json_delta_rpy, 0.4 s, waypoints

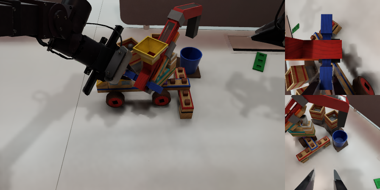R 391 -230 231, 45 64 -62, 81 -58 -2, 26. L 364 65 131, 10 -75 -65, -63 46 -63, 16. Camera -74 40 533, 68 -2 -74, 0 -100 2

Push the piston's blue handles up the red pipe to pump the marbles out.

{"right": {"position": {"x": -0.2, "y": -0.2, "z": -0.2}, "grip": 0.31}, "left": {"position": {"x": -2.9, "y": 0.8, "z": -3.6}, "rotation": {"roll": 0.2, "pitch": 0.8, "yaw": -0.2}, "grip": 0.00}}
